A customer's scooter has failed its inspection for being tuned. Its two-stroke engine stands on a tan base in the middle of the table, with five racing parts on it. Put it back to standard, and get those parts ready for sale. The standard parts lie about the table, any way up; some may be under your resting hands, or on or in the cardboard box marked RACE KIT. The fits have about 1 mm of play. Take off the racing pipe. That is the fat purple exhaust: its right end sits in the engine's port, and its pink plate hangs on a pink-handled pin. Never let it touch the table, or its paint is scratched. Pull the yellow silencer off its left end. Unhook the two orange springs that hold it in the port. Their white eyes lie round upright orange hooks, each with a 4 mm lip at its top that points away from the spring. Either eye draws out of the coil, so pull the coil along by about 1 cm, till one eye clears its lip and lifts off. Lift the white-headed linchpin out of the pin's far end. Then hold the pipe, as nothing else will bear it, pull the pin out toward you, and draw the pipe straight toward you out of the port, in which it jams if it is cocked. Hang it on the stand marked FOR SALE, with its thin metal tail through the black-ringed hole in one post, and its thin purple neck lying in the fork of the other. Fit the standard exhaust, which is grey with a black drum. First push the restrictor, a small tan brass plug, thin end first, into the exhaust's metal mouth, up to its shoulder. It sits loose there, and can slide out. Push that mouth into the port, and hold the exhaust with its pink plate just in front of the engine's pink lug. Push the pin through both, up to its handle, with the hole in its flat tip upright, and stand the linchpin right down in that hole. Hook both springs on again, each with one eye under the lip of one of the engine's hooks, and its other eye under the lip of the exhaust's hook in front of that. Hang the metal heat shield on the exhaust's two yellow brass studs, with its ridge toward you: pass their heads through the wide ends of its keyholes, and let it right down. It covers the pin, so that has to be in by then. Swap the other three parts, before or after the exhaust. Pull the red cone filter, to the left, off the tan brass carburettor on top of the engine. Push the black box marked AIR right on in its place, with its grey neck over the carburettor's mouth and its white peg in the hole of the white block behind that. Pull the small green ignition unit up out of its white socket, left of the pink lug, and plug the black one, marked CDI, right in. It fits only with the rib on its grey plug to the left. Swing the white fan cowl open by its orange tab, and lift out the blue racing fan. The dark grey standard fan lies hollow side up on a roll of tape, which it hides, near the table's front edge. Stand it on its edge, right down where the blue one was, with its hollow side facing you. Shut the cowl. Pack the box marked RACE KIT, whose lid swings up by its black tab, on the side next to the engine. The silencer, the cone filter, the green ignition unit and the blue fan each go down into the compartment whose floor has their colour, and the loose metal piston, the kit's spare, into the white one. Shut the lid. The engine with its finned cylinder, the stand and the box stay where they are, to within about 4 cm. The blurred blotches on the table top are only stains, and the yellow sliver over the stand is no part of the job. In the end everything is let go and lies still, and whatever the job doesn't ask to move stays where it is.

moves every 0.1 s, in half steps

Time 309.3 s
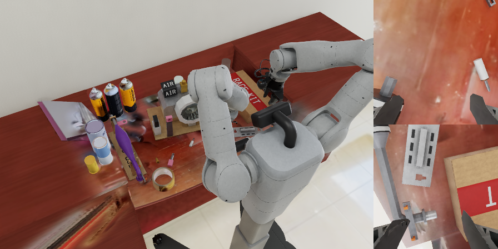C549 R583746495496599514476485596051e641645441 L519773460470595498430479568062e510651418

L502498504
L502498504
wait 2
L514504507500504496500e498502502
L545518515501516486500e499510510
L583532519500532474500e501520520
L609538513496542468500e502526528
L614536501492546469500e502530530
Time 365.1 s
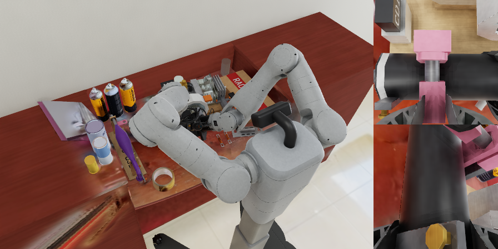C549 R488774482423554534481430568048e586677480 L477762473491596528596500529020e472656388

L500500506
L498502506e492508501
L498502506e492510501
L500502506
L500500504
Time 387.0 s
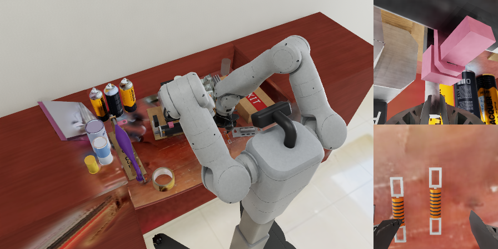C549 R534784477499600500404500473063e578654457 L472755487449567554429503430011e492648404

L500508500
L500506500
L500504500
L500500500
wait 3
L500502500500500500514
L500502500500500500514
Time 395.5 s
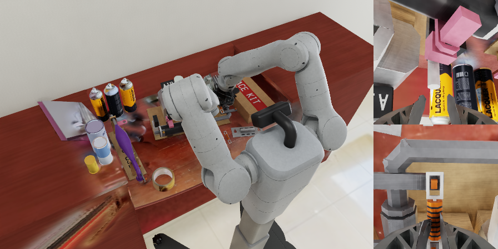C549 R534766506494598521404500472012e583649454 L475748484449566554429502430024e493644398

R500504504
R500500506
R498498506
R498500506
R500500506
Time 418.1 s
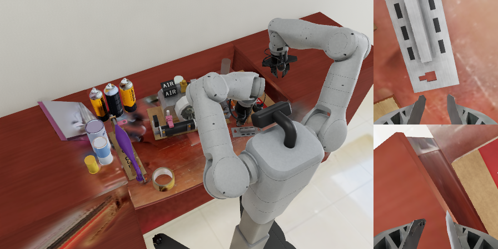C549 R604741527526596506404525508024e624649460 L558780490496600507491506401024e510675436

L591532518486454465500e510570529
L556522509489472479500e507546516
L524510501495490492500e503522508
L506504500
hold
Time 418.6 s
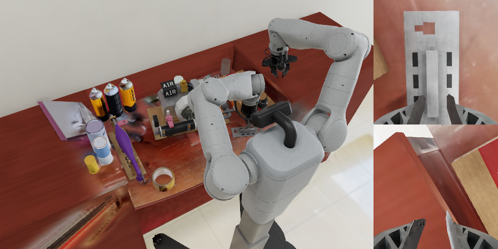C549 R604741527526596506404525508024e624649460 L568783491509600501508500400024e511684439

hold
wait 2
L502512500
L502524500
L502530498
L504532498
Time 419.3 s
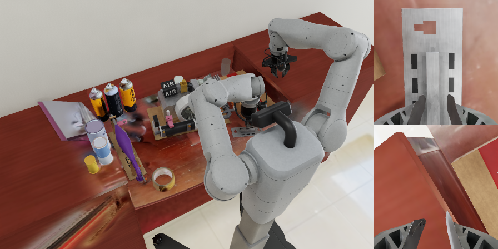C549 R604741527526596506404525508024e624649460 L568788491509600501509500400024e512687440

L504522500e518498501
L502520498e518496501
L498518504504500504500
L502522502
L502518498
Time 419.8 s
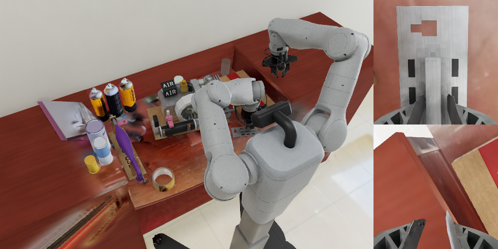C549 R604741527526596506404525508024e624649460 L568793491508600502509501400024e514688441

L500512498
L500508500
L502504500500500500476
L502502500500500500476e508494500
L500500500500500500489
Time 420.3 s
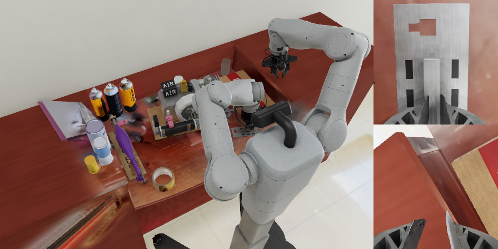C549 R604741527526596506404525508024e624649460 L569794491508600502509501400012e515689441

L500500500500500500489
L500502500500500500489
L500484500
L500466500
L502454500
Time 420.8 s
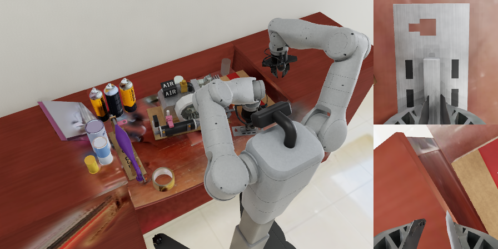C549 R604741527526596506404525508024e624649460 L569791491508600501509501400012e515686441

L498452502
L498470504
L498488504
hold
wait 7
L496498500500502498490e492498500
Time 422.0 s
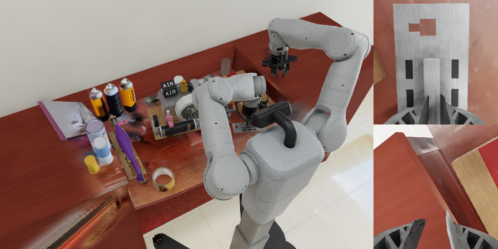C549 R604741527526596506404525508024e624649460 L569786491508600502509501400012e513683439

L482496501500504494490e474494494
L464490500503506488490e451490489
L448486497503506484490e425488479
L438482490503508480490e410488470
L439476480506510474490e396488457
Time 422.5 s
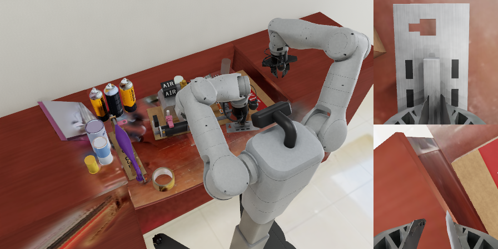C549 R604741527526596506404525508024e624649460 L559783489523597503501503400012e498681434

L440468468508512470490e389490445
L446462459508512466490e388494433
L457456449510514465490e395498423
L467454444512514465490e403502418
L476452442512512467490e415506415
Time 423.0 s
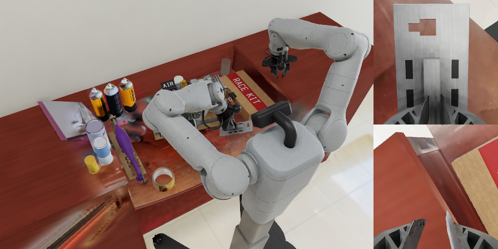C549 R604741527526596506404525508024e624649460 L549772477551586506490513401012e473680417

L483454445512510471490e429510419
L491458451512508475490e444510428
L496466462509506481490e461508443
L497478476507504488490e478506465
L499492492504502494490e491502485
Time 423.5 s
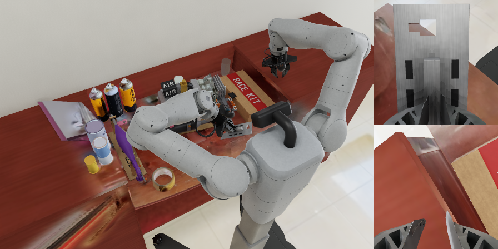C549 R604741527526596506404525508024e624649460 L548764468566575509487523404012e462682403

hold
hold
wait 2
L494500500e498500496
L476500501508500502490e489500479
L450500499516500507490e479502457
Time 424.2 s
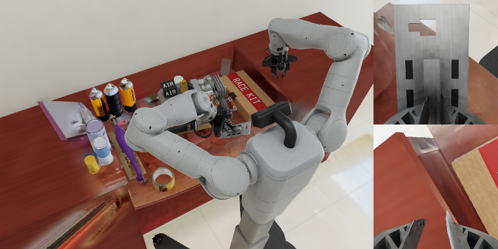C549 R604741527526596506404525508024e624649460 L544764468565575512486527405012e460682400

L432498496524500507490e470504434
L420496495529500510490e467510416
L415494489531500510490e468516402
L417490483535502510490e473524390
L421488477537502510490e479532382
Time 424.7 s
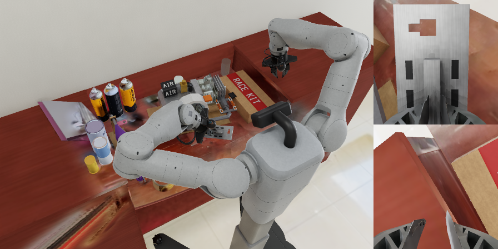C549 R604741527526596506404525508024e624649460 L526764466558576530480549415012e454685381

L433484474537502510490e487540381
L448484473537504510490e497548386
L464482474536504508490e505552392
L474482474534504508490e512554403
L485482479530504508490e517550417
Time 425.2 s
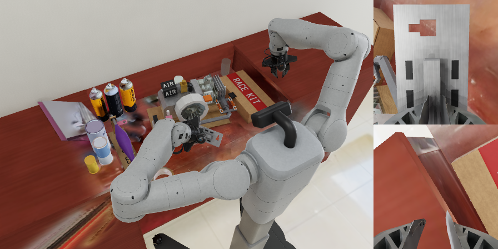C549 R604741527526596506404525508024e624649460 L514760459553568551469571436012e453696353

L493482486526502506490e518544435
L497486490520502503490e517534453
L499492492510502501490e510520473
L500496496e505508490
hold
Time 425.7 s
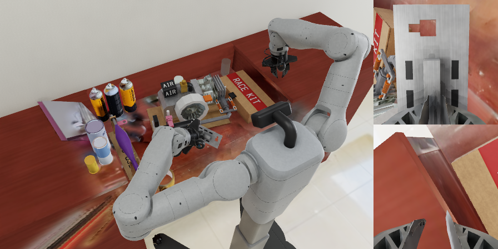C549 R604741527526596506404525508024e624649460 L512757457552562559466578448012e456704343

hold
hold
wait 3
L494504502502496500490e502506492
L478510507508488499490e511520477
L455518511514476495490e523538457
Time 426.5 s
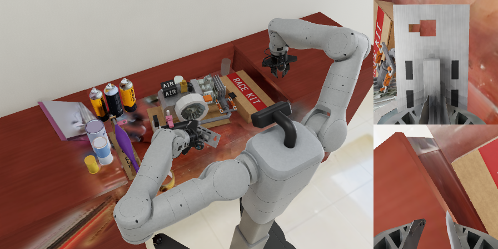C549 R604741527526596506404525508024e624649460 L509759458549559564469580449012e458707340

L441526510516466493490e536556440
L437524510523462491490e548570433
L441520510529460490490e562578432
L452520505531460488490e572584436
L470512504531464488490e579582447
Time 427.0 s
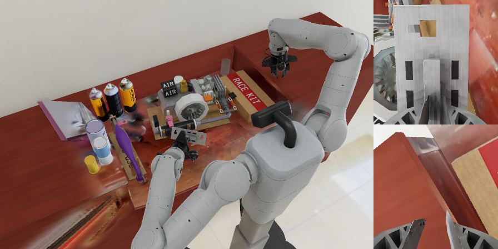C549 R604741527526596506404525508024e624649460 L495765460526539588490592463012e472724325

L484504503529468490490e579576459
L496494506527474492490e572566470
L502490504523480491490e559552482
L504490504514488495490e537532490
L502496502506496498490e514514497
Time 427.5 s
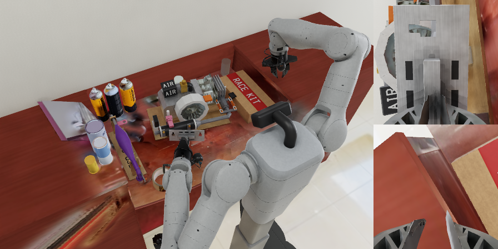C549 R604741527526596506404525508024e624649460 L494764461512521597501598479012e486737318

L500496502
hold
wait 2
L486502505504492500490e510512501
L457508513516476501490e534540504
L437512520528464504490e561568512
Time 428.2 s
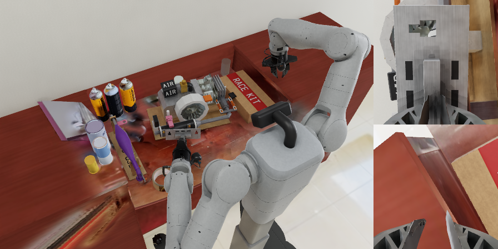C549 R604741527526596506404525508024e624649460 L488764463501512599500599488012e490742319

L448514523532460504490e577584525
L476506527532466504490e574578533
L501500522524480501490e550554529
L503500512510492501490e521524515
hold
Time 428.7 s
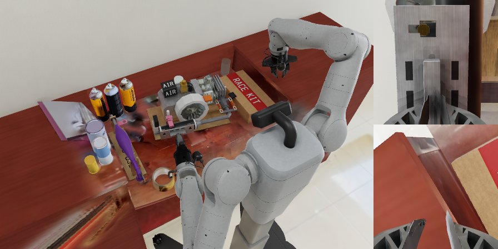C549 R604741527526596506404525508024e624649460 L484765467481493598498600506012e503755324

hold
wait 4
L500498502498500498490
L500496504
L500492504496500498490
L498494504
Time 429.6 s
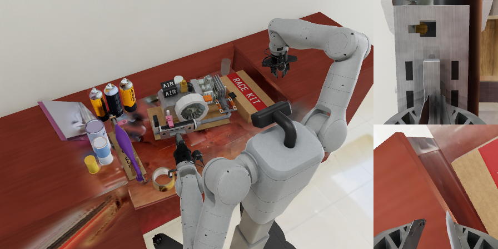C549 R604741527526596506404525508024e624649460 L483766468480497598499600503012e503755325

L500492504498500498490
L500496506
L500494506
L498496506
L498498506
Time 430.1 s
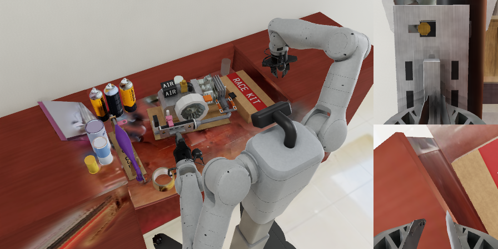C549 R604741527526596506404525508024e624649460 L483765469480497598500600503012e502756325

L500500500
hold
L500500498
L500500496
hold
hold
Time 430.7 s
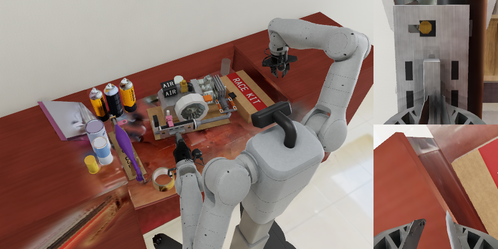C549 R604741527526596506404525508024e624649460 L483765469480497598500600503012e502756325

hold
L502500502
L502498504
L500500506
L500500506
L500500508
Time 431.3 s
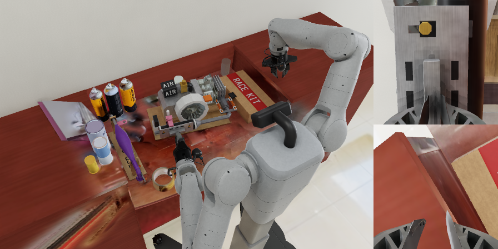C549 R604741527526596506404525508024e624649460 L483765469480497598500600503012e502756326

L500500500
L500500500
hold
hold
hold
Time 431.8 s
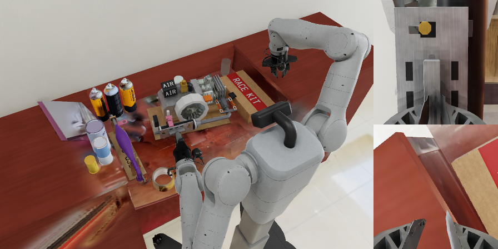C549 R604741527526596506404525508024e624649460 L483765469480497598500600503012e502756326

L502500498
L502500496
L502498494
L502498496
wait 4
L500500498
hold
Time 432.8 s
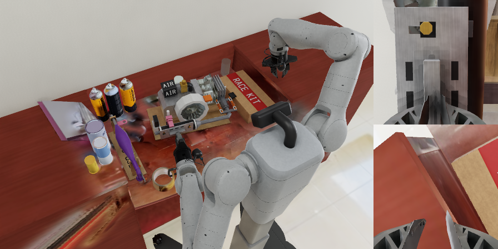C549 R604741527526596506404525508024e624649460 L483765469480497598500600503012e502756325

L498500500
L498500504
L498500506
L498500506
L498500506
L498502506
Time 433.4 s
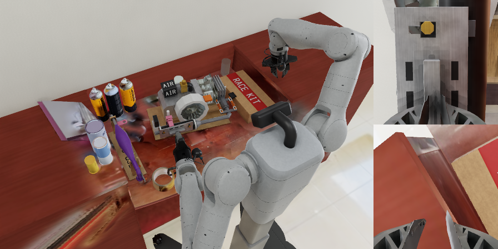C549 R604741527526596506404525508024e624649460 L483765470480497598500600503012e502756326

L498502506
L498502506
L500500500
L500500500
hold
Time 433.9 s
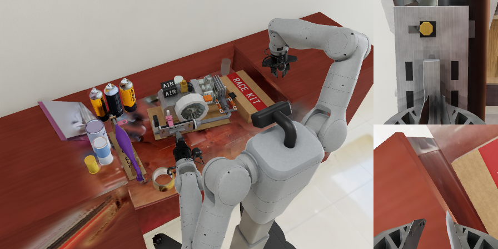C549 R604741527526596506404525508024e624649460 L483765470480497598500600503012e501757326

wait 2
L498502502
L498500504
L498500506
L496500508
L496502508
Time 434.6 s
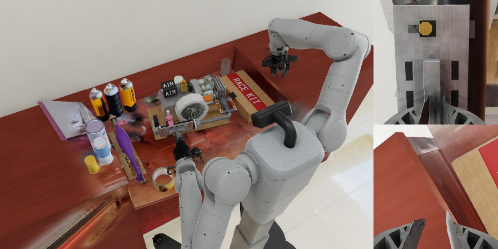C549 R604741527526596506404525508024e624649460 L483765471480497598500600503012e501757327

L500500500
L500500500
L500502498
hold
L500500498
L500496500
L500498500
L498502500
L498506500
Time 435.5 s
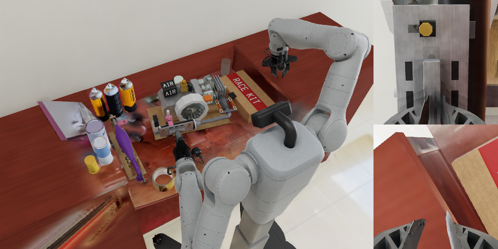C549 R604741527526596506404525508024e624649460 L483765471480497598500600503012e501757327

L500506500
L500506500
L500506500
L500506500
L500504500
